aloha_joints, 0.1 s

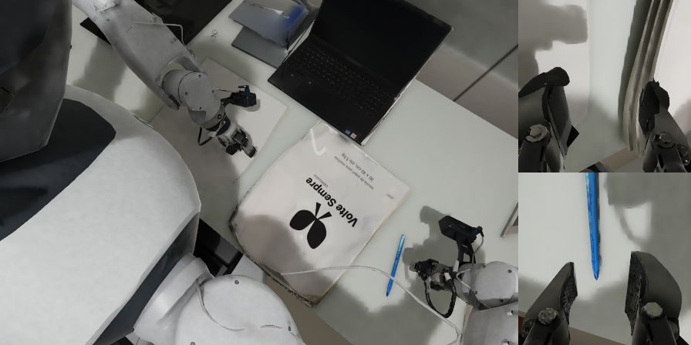R joints -19 -2 3 -82 1 -22 61, 319 -528 86, 7 20 -98, 26 -95 -17, 37. L joints -4 -62 38 -110 -72 22 7, 303 -1 71, 12 -50 -85, 6 -86 51, 48. Camera 78 -225 843, 25 19 -95, 62 -79 0
[-0.077, -1.074, 0.658, -1.925, -1.253, 0.378, 0.129, 0.40, -0.331, -0.036, 0.049, -1.433, 0.025, -0.384, 1.065, 0.31]

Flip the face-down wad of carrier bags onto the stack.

[-0.087, -1.091, 0.655, -1.921, -1.279, 0.407, 0.129, 0.40, -0.331, -0.036, 0.049, -1.433, 0.025, -0.384, 1.065, 0.32]
